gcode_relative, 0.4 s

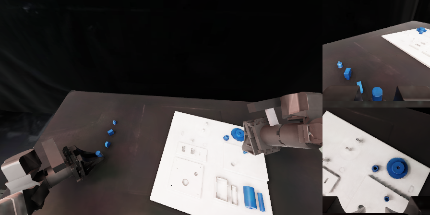R 392 -251 103, 46 14 -88, 29 -96 -1, 35. L 359 276 34, 68 -68 -25, -70 -71 3, 12. Camera 192 55 550, 63 0 -78, 4 -100 2

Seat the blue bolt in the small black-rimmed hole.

T1 G91 G1 X3.8 Y-11.9 Z-16.9 A-0.1 B2.9 C-12.6 S34.4
T2 G91 G1 X-0.8 Y0.8 Z-3.3 A-0.2 B0.0 C0.1 S0.0
